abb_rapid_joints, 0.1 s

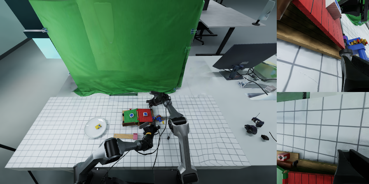R joints 11 138 -113 20 45 -5, 536 -131 39, 29 37 -88, 13 -93 -34, 16. L joints -67 132 -81 -81 -43 4, 337 -143 40, 83 -29 -48, 11 -76 64, 12. Camera -58 -43 899, 65 2 -76, 2 -100 -1
T_ROB_R: MoveAbsJ [10.5,137.5,-112.9,19.9,45.2,-5.3], vmax, fine, tool0;
T_ROB_R: g_MoveTo 15.9;
T_ROB_L: MoveAbsJ [-67.3,131.6,-80.9,-80.6,-42.8,3.7], vmax, fine, tool0;
T_ROB_L: g_MoveTo 12.3;

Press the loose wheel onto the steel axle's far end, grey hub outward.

T_ROB_R: MoveAbsJ [10.6,137.6,-112.9,19.8,45.3,-5.2], vmax, fine, tool0;
T_ROB_R: g_MoveTo 0.0;
T_ROB_L: g_MoveTo 0.0;
